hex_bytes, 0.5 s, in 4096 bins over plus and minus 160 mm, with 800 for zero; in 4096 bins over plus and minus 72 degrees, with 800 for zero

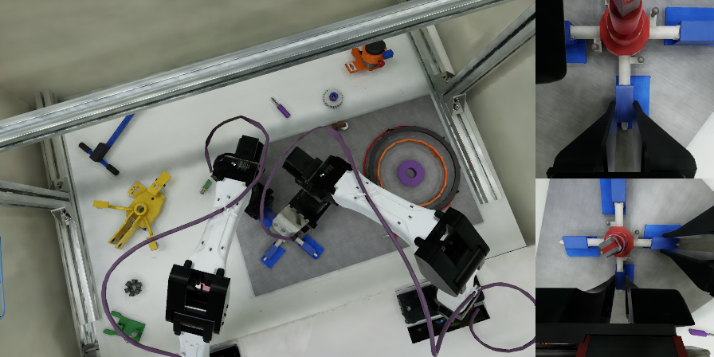R 92 926 91, -29 88 -39, -76 3 65, 17. L -9 926 95, 13 99 -11, -65 0 -76, 17. Camera 956, 0 98 19, 100 0 0

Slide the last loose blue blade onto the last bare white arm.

7F88048027FD7F97FDFFF7FD804800800800800FFF
